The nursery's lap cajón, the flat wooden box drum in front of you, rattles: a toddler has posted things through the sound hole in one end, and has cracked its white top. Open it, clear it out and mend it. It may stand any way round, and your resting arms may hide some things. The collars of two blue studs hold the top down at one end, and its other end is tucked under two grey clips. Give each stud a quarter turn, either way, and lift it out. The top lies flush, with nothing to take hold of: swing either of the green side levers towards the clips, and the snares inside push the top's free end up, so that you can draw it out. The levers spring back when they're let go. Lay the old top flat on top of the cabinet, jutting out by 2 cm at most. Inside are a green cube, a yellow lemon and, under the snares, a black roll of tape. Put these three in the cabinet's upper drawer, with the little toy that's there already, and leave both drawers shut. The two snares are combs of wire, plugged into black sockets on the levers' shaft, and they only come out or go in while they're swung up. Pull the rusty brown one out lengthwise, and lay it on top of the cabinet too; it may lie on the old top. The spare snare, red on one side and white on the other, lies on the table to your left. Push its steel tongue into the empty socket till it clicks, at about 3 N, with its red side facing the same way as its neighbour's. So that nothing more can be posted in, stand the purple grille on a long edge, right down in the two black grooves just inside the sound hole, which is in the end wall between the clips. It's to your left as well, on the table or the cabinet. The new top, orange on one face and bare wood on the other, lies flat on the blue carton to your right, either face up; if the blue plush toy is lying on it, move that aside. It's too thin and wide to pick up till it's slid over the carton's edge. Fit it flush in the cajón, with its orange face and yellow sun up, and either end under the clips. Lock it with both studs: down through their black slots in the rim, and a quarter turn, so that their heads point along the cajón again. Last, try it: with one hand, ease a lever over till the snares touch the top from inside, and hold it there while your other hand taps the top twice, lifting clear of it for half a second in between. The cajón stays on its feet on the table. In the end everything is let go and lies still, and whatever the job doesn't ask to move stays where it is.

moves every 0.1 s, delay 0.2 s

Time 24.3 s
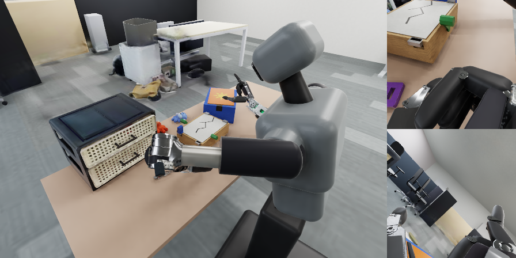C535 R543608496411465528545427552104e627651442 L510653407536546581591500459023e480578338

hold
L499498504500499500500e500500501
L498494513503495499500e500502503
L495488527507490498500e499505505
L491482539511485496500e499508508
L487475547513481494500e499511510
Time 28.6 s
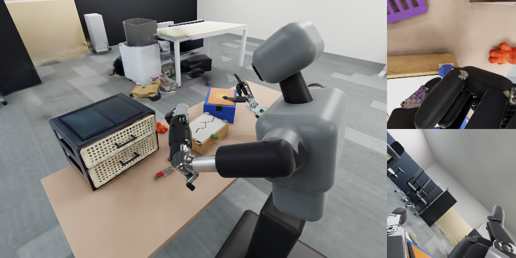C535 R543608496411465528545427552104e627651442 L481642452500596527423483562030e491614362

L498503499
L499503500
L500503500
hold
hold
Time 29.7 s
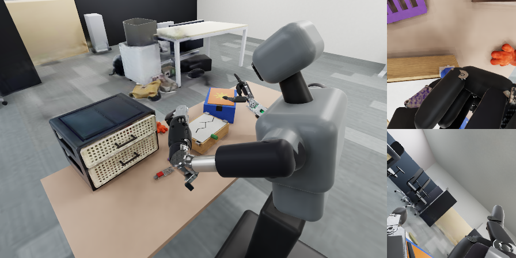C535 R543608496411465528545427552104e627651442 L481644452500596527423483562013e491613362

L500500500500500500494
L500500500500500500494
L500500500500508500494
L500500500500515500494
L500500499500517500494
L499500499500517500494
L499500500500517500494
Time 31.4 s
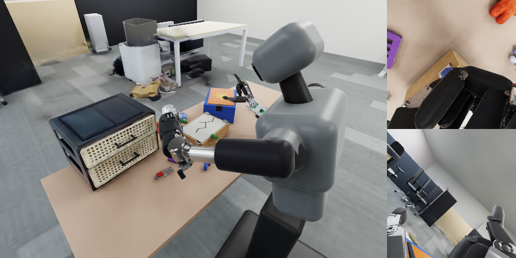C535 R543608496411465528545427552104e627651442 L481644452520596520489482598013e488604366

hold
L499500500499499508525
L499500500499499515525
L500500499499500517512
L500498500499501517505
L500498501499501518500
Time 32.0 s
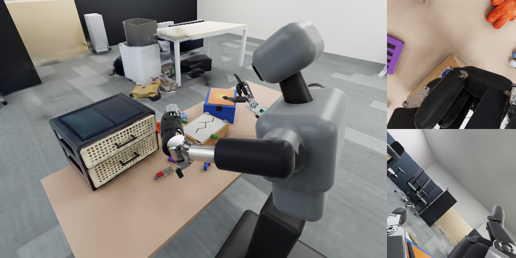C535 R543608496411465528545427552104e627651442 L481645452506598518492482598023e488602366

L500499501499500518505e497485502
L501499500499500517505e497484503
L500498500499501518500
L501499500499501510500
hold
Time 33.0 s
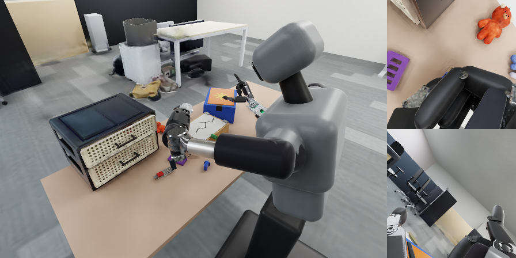C535 R543608496411465528545427552104e627651442 L481644452468594515499484599013e486595366

L500500500500500500494
L500500500500500500494
hold
L500500500500508500494
L500500500500515500494
L499500500501516500494
L499500500501517500494
L499500500500517500494
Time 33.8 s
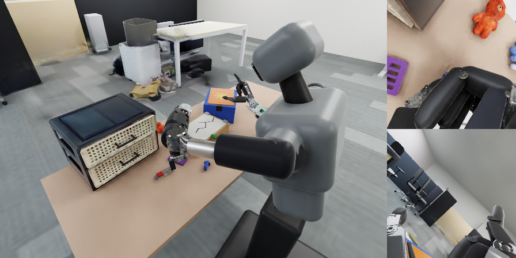C535 R543608496411465528545427552104e627651442 L481644452472594521516483597013e486595366

L499500500500517500494
L499500501500517500494
L499500501500517501494
L499500500500517501494
L499500500500516500494
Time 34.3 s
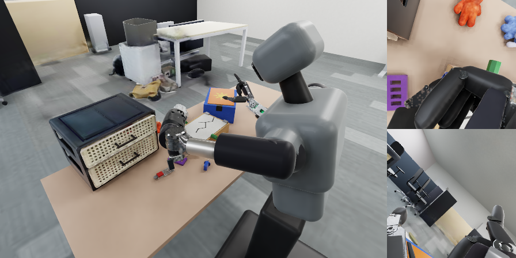C535 R543608496411465528545427552104e627651442 L481644452479594528544483588013e485594365

L499500500500516500494
L499500500500517500494
L499500501500510500494
L499500501
hold
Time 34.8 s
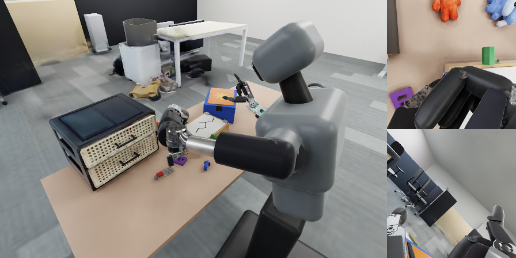C535 R543608496411465528545427552104e627651442 L481644452489594533568483571013e486592366

hold
L500499501
L499499501
L499499501
L499498500
L500497500
L501497499
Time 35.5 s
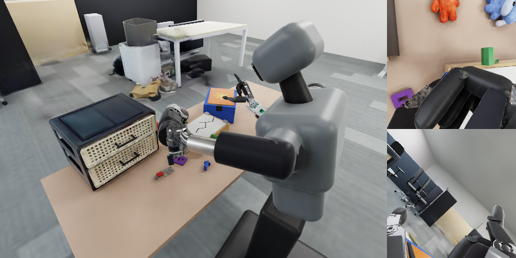C535 R543608496411465528545427552104e627651442 L481644452489594533569483570013e486592367

L502497499
L502497499
L501497500
L501496501
L500495502
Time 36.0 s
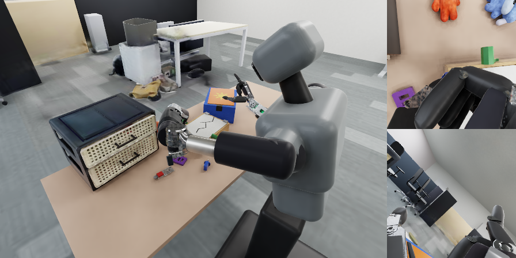C535 R543608496411465528545427552104e627651442 L481644451489594533569484570013e486591366

L500495502
L500495502
L500496502
L500496502
L500497501
L500497501
L499497501
L499498501
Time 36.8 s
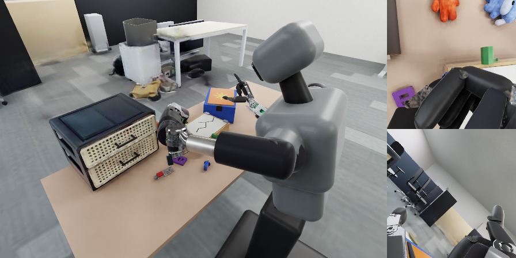C535 R543608496411465528545427552104e627651442 L481643451489594533569484570013e485591366

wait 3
L499501500
L499503500
L500505500
L500505500
L500505500
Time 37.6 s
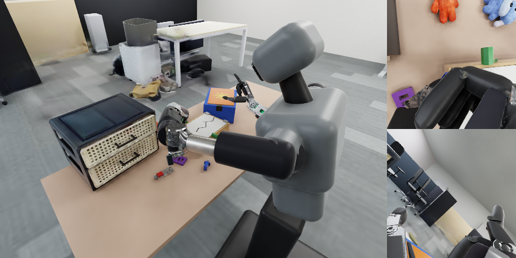C535 R543608496411465528545427552104e627651442 L481643452489594533569483570013e486591366

L501505500
L501504500
L501502500
L501502500
L501502500
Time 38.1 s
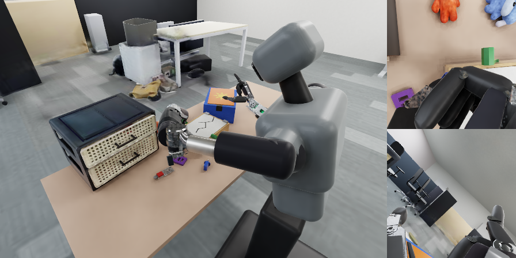C535 R543608496411465528545427552104e627651442 L481644452489594534569483570013e486592366

L501502500
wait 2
L501501499
L502500498
L502500498
L502499498
L501499499
L500499500
L499499501
L499498501
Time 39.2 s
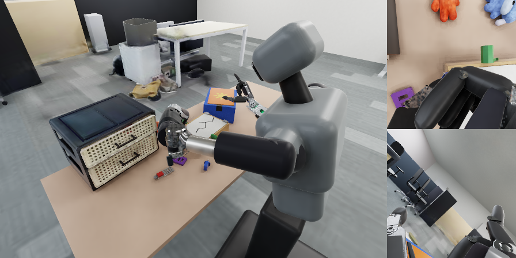C535 R543608496411465528545427552104e627651442 L481644451489594533569483570013e486592366

L499498502
L498498502
L498498502
L497498502
L498497501
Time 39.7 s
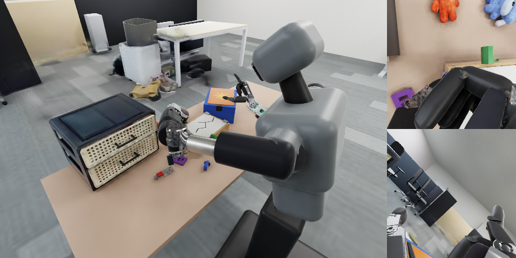C535 R543608496411465528545427552104e627651442 L481644452489594533569483570013e486592366

L499497500
L500497499
L501496499
L500498499
hold
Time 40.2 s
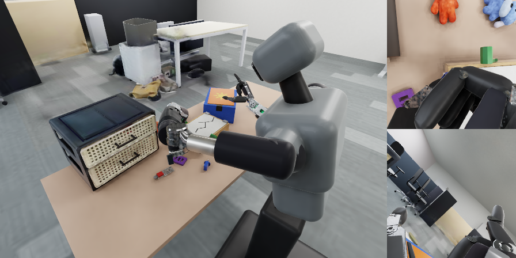C535 R543608496411465528545427552104e627651442 L481643452489594533569483570013e486591366

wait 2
L501482496
L503465492
L504458488
L505461483
L502478489
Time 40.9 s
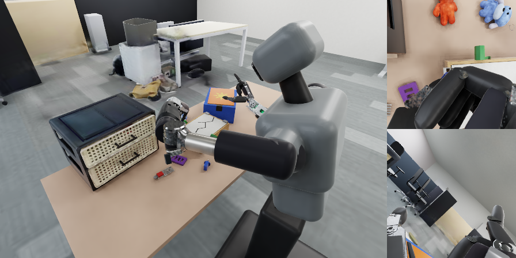C535 R543608496411465528545427552104e627651442 L482631449489594533569483570013e484587363

L500493497
hold
hold
L500505496499499498494e499503497
L500517484496495492494e497509490
L501532468492491483494e495517479
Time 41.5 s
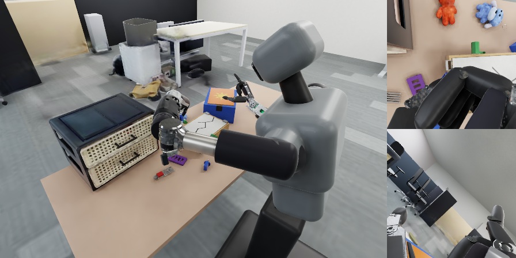C535 R543608496411465528545427552104e627651442 L483626446489594533569483570013e482583357

L503542454488488476494e495523470
L507547443486486472494e496526462
L511546437485484469494e499526457
L516541434484483468494e503524454
L519533436484483469494e506520455
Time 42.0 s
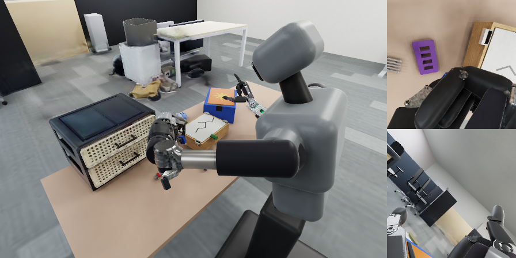C535 R543608496411465528545427552104e627651442 L485644425523596517545475586013e481592344

L520525441486485471494e508515458
L518518451489487475494e509510464
L514511463491490481494e508506473
L509505478495495489494e505503484
L503502491498498496494e502501494
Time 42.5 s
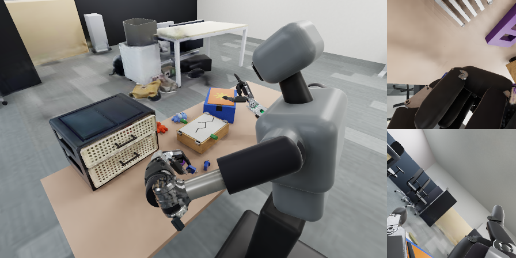C535 R543608496411465528545427552104e627651442 L496658394568573507505486599013e484601324

L501500498
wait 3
L500502499
L500504499
L500504500
L500505500
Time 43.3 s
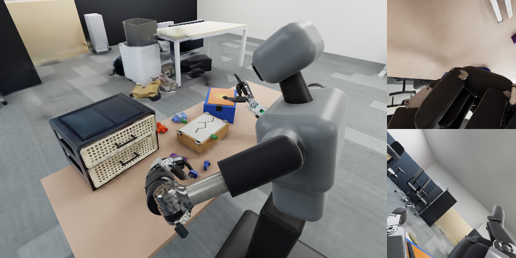C535 R543608496411465528545427552104e627651442 L496658392570571507503487599013e485601320

L500505500
L500505500
L500504500
L500503499
L500502499
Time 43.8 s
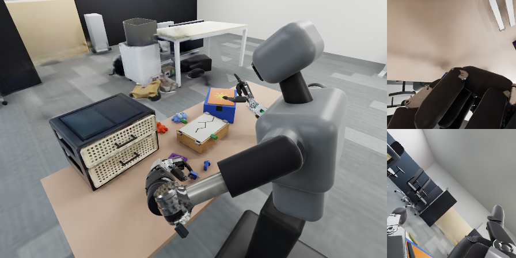C535 R543608496411465528545427552104e627651442 L496660392570571507503487599013e485602321

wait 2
L501501500500500500524
L501500500500500500524
L500500500500500500511
L500500500500500500506
L500500500500500500505
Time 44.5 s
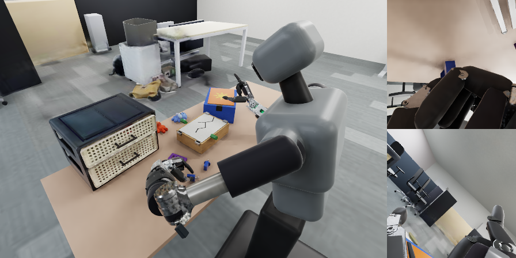C535 R543608496411465528545427552104e627651442 L496661392570571507503487599022e485602321

hold
L497479499
L493458499
L493470501
L498491501
hold
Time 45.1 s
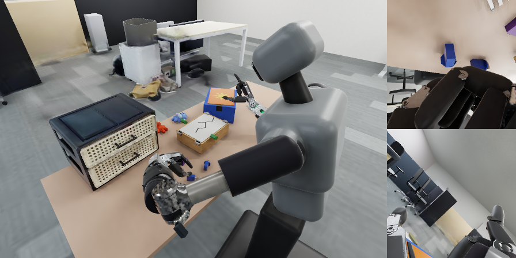C535 R543608496411465528545427552104e627651442 L494651392570571507503487599023e484598319

hold
hold
R496480491500500500460
R492460482500500500460
R490449476501499501460
R491450476501499501460
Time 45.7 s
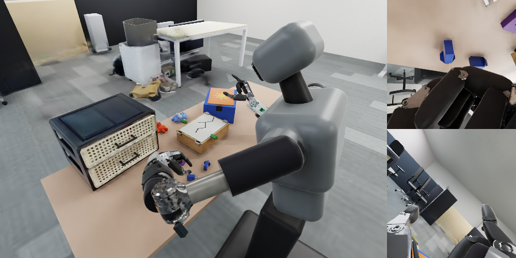C535 R542600493411466529545428552063e625651444 L495650392570571507503487599023e484597319

R491450476501499501460
R491450476501499501479
R491450476
R491450476
R495470485
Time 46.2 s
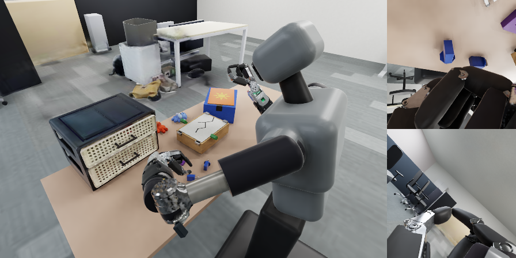C535 R537578482410466529544428553000e616649451 L495650392570571507503487599023e484597319

R499490494
hold
hold
R496504498501500498500e500500500
R486515493501498492500e500501498
R473531486500496485500e499503495
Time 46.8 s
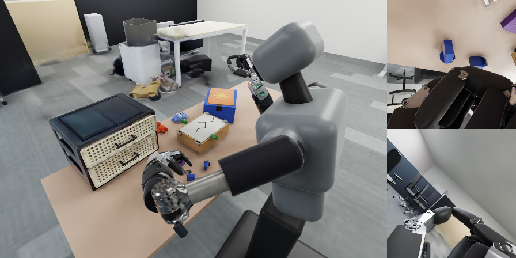C535 R535568477410465528544427552000e608647457 L495650392570571507503487599023e484597319

R463545477500494479500e498505492
R458558468500492473500e497506489
R458569459501491470500e497507487
R463575451502489468500e498507486
R470579445503489467500e497507486
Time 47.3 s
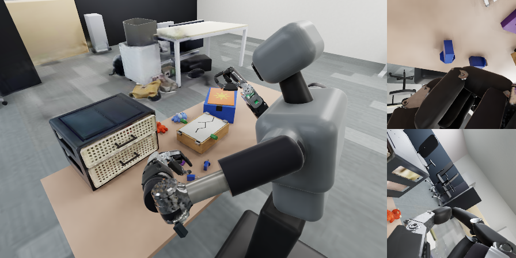C535 R518590465402500518510416553000e607648454 L495650392570571507503487599023e484597319

R480578442505489468500e497506486
R490573442505489469500e498506486
R498565445506491472500e497505486
R504556450506492477500e498505488
R507544459505493482500e499504490
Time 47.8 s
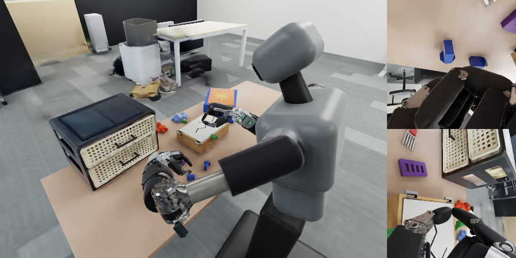C535 R507632434419559503447425540000e606651447 L495650392570571507503487599023e484597319

R507532470504495486500e499503492
R505518482502497492500e499502495
R502507493e500501498
R501502499
hold
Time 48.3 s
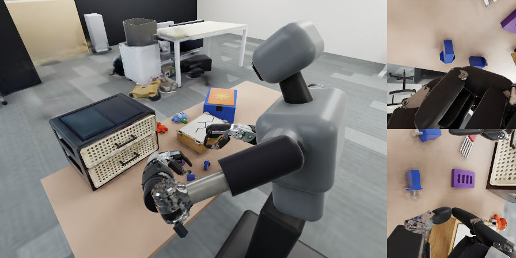C535 R510646421433574501430436531000e605653443 L495650392570571507503487599023e484597319

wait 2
R502501504
R505502510
R506501513
R507501513
R507501513e511501499
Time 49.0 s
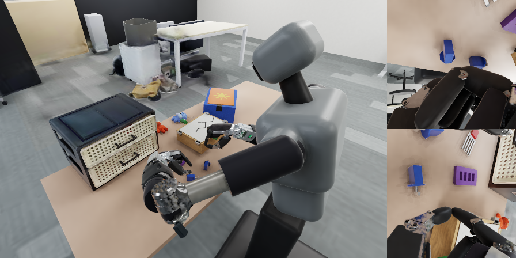C535 R512647424433574501429436531000e608653444 L495650392570571507503487599023e484597319

R506501513e511501499
R506501512
R506501513
R507499512
R507497512
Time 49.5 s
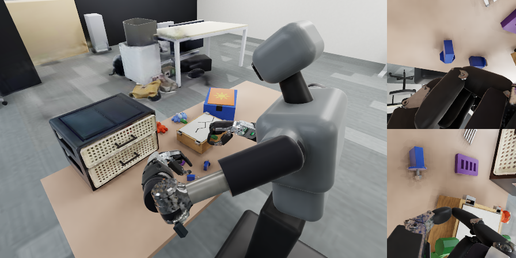C535 R515648429433574501430436531000e612652444 L495650392570571507503487599023e484597319

R506494510
R506491508
R506489507e503494513
R506489508e503493515
R506490509
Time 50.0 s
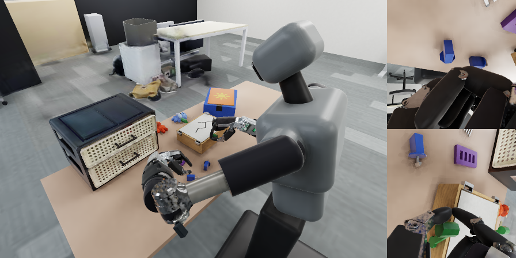C535 R518645434433574500429436531000e616651448 L495650392570571507503487599023e484597319

R507491510
R508493511
R509495511
R509497512e511492513
R509498512e511490515
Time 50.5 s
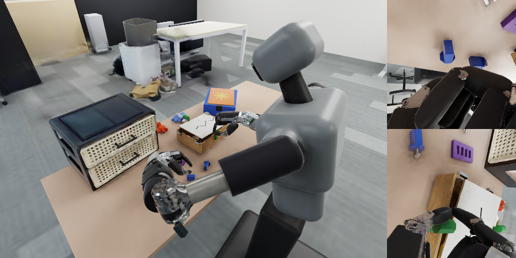C535 R522641438433574500430436531000e618649452 L495650392570571507503487599023e484597319

R505500508
R505501508
R506501509
R506502509
R506503508e509493509
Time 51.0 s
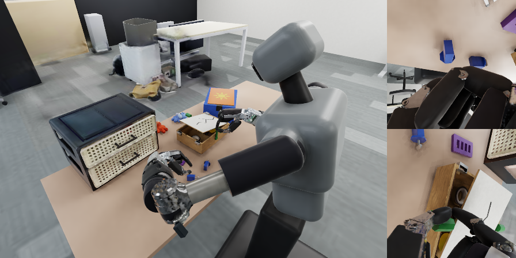C535 R525639442432574500430436531000e623646456 L495650392570571507503487599023e484597319

R506504508e509492510
R505504507
R505504506
R504505506
R504505505
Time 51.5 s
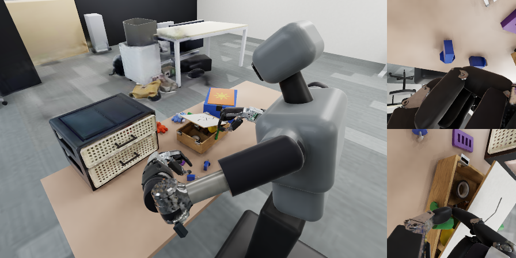C535 R527640445432573500430435531000e626644458 L495650392570571507503487599024e484597319

R504505505
R504505505e506494505
R504505505e506494506
R503505504
R503505503
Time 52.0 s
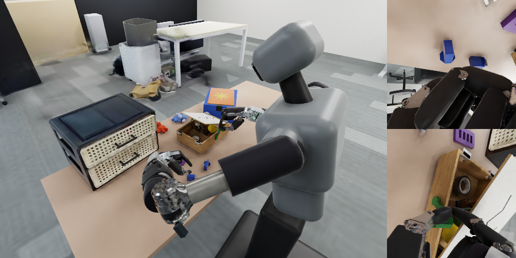C535 R529641447432573501430435531000e629642459 L495650392570571507503487599024e484597319

R503506503
R503506504
R503506504
R503506504
R503505504
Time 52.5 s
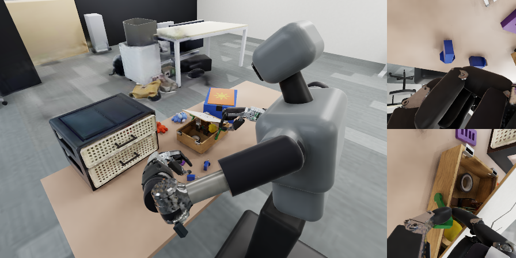C535 R530642449432574501430436531000e631641459 L495650392570571507503487599024e484597319

R502503503
R501502502
hold
hold
hold
